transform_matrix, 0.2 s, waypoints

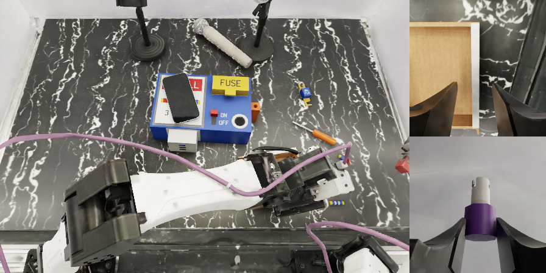R 254 -430 340, 97 18 15, -15 -6 99, 36. L 147 -190 65, 10 -52 -85, -99 -17 -1, 42. Camera -2 1 717, 42 0 -91, 0 -100 0
right matrix: -0.183 -0.145 0.972 0.254 0.982 -0.063 0.176 -0.430 0.035 0.987 0.154 0.340; gripper: 0.036
left matrix: 0.137 -0.986 0.098 0.147 -0.835 -0.168 -0.523 -0.190 0.532 -0.010 -0.846 0.065; gripper: 0.042

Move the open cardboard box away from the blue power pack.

right matrix: -0.183 -0.145 0.972 0.254 0.982 -0.063 0.176 -0.430 0.036 0.987 0.154 0.340; gripper: 0.000
left matrix: 0.148 -0.984 0.096 0.147 -0.851 -0.176 -0.494 -0.188 0.503 -0.008 -0.864 0.038; gripper: 0.037
